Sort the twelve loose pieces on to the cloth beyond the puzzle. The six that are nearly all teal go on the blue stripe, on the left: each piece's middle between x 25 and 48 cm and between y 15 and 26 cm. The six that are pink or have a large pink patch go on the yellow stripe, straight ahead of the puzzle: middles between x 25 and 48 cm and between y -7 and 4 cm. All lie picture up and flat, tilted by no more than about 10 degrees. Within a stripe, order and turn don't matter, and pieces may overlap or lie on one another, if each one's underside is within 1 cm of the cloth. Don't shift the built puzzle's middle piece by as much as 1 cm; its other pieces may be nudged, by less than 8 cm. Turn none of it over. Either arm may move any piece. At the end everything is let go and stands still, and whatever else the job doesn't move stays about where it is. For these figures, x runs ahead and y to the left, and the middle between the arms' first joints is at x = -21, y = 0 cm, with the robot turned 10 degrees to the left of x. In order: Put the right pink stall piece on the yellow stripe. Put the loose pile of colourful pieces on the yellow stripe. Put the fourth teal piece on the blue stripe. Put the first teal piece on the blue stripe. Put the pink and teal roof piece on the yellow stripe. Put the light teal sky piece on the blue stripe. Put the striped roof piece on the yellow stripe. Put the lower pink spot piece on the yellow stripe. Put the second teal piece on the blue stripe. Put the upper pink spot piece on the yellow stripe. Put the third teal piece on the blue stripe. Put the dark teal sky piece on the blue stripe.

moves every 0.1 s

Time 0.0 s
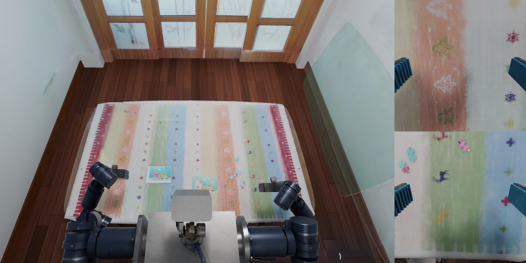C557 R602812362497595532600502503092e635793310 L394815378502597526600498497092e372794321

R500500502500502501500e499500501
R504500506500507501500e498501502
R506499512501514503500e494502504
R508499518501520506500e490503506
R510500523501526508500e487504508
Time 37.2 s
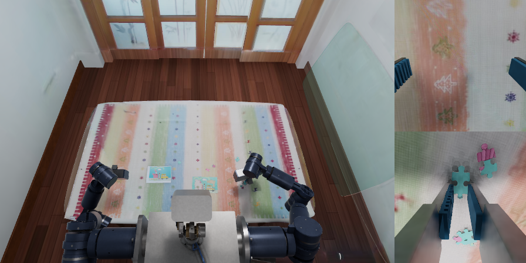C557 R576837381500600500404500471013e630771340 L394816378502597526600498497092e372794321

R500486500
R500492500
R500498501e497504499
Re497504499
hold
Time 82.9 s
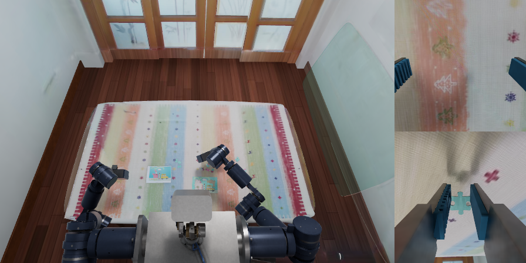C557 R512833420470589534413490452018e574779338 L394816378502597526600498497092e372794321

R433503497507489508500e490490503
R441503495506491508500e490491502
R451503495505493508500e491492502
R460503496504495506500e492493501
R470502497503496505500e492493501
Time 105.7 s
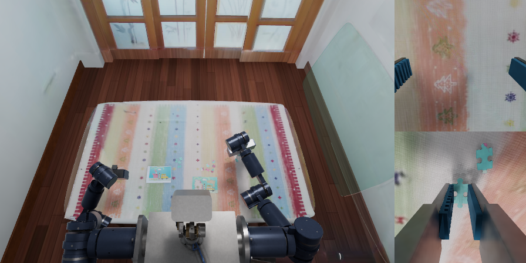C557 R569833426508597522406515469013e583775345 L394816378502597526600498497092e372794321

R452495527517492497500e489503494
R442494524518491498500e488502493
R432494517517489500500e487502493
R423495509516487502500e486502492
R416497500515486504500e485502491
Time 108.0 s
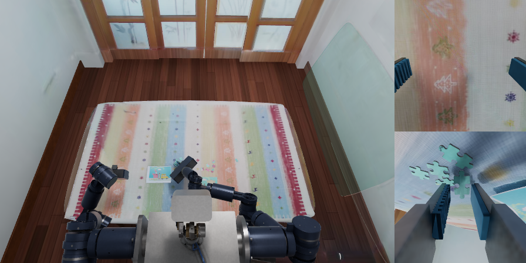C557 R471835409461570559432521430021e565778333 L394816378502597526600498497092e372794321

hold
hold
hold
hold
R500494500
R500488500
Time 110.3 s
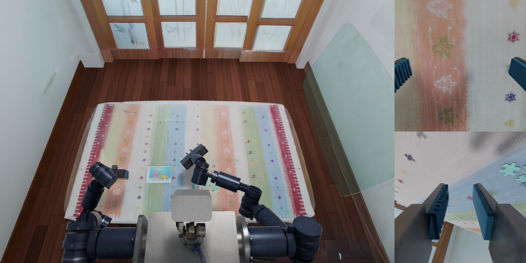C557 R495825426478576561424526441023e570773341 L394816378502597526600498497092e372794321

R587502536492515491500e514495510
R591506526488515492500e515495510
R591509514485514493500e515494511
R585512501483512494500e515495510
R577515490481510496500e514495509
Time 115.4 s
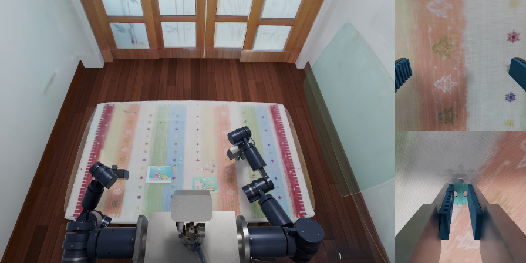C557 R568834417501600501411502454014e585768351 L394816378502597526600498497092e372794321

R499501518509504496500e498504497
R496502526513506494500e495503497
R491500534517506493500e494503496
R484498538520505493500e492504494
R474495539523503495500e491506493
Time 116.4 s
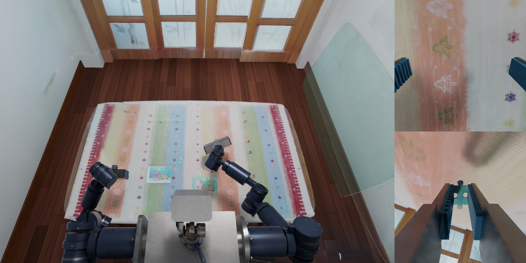C557 R531829447502573568408528473013e577774343 L394816378502597526600498497092e372794321

R411501487514486511500e488508488
R412505475510484511500e489508489
R419508467507484511500e490507489
R429511463504486510500e491506490
R442512464501488507500e491504492
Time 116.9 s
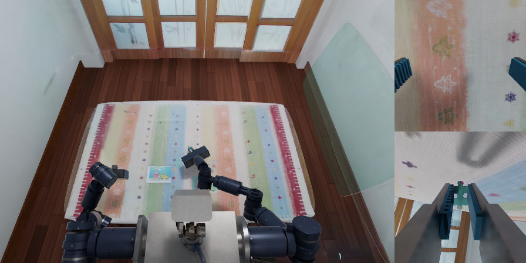C557 R490833432470560574413515453013e572778338 L394816378502597526600498497092e372794321

R458509470500490505500e493503494
R476505481500494504500e497502496
R491503493e499501499
R498501499
hold
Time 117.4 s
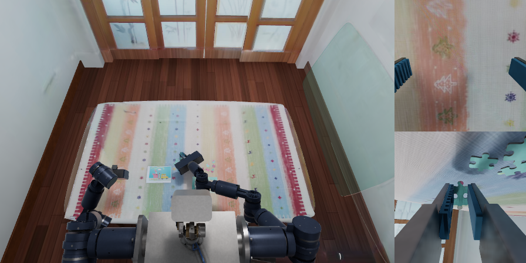C557 R479834425461558571417511446013e570778336 L394816378502597526600498497092e372794321

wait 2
R500502500
R500505500
R500503500500500500510
R500501499500500500510
hold
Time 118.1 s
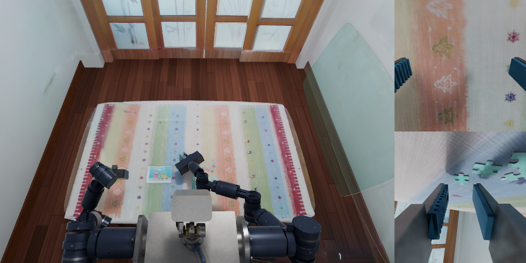C557 R480835425461558571417511446023e570779336 L394816378502597526600498497092e372794321

hold
hold
hold
R500494500500500499511
R500488500500500500511
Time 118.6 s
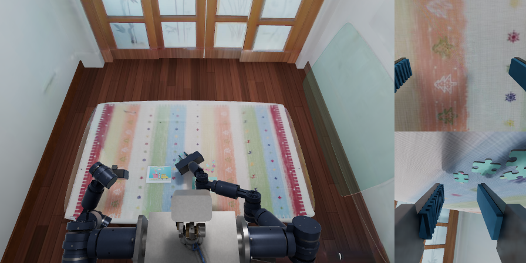C557 R480834425461559571417511446033e570778336 L394816378502597526600498497092e372794321

R500492501
R500492501500500500540
R500488500500500499540
R500492500500500500540
R500497500500500500519
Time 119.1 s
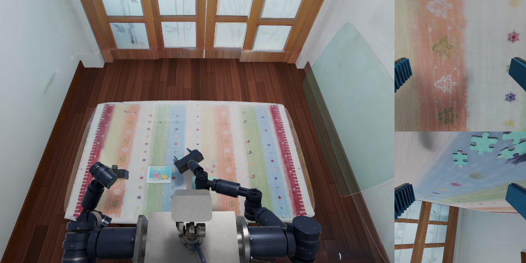C557 R479830425461559571417511446090e571777338 L394816378502597526600498497092e372794321

hold
hold
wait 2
R504501501499501500500e502500501
R514502504497504501500e507499504
R528503507494507501500e515498508
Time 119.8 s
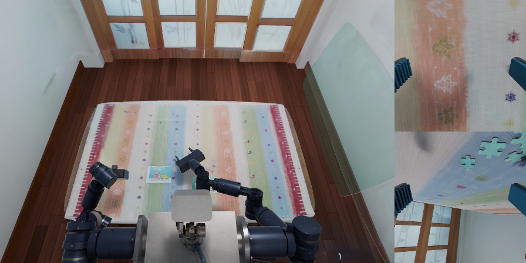C557 R483830426464561571415509448092e574777339 L394816378502597526600498497092e372794321

R541505508491510502500e523496512
R551505506488513502500e530493515
R559504502485514501500e535491516
R563503495484513501500e540489516
R565500487483513501500e545486515
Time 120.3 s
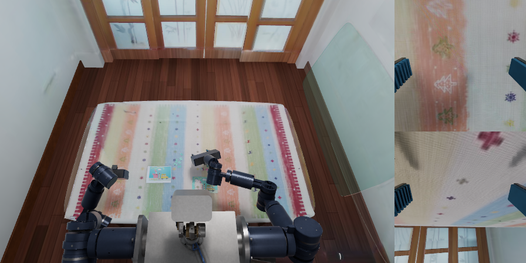C557 R512832426477577560405496469092e591772347 L394816378502597526600498497092e372794321

R567497479481512500500e546483513
R564493471481510499500e546481510
R562489463482509498500e545480507
R558486458483506497500e544479504
R554484455484504496500e541480501
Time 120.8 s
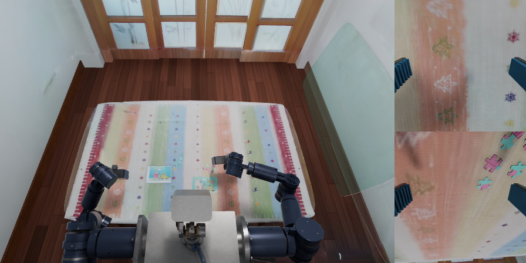C557 R544828407488594533401493486092e615763351 L394816378502597526600498497092e372794321

R549482455485503496500e536481498
R542483458487501496500e531483497
R535485464490500496500e526486496
R527489473493500497500e519490496
R516493485496500498500e511494497
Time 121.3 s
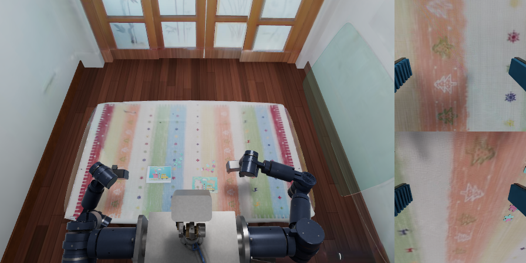C557 R563821389495599515401497489092e628756350 L394816378502597526600498497092e372794321

R506497494e504498499
hold
hold
hold
hold
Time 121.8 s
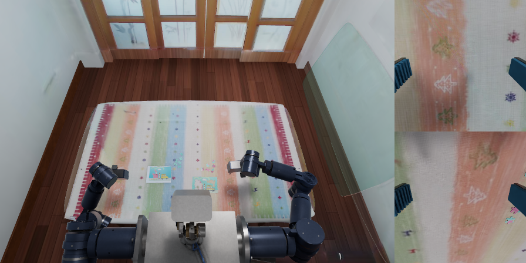C557 R564820388496599514401497489092e629755350 L394816378502597526600498497092e372794321

hold
hold
hold
hold
hold
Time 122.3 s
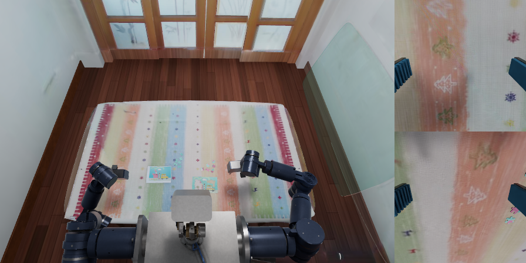C557 R564820388496599514401497489092e629755350 L394816378502597526600498497092e372794321

hold
hold
hold
hold
hold
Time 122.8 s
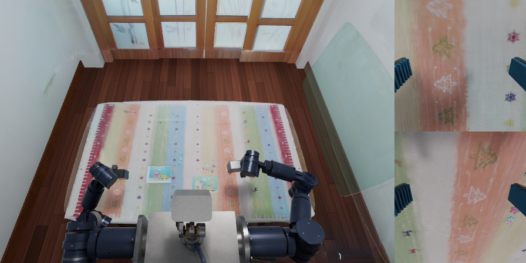C557 R564820388496599514401497489092e629755350 L394816378502597526600498497092e372794321

done
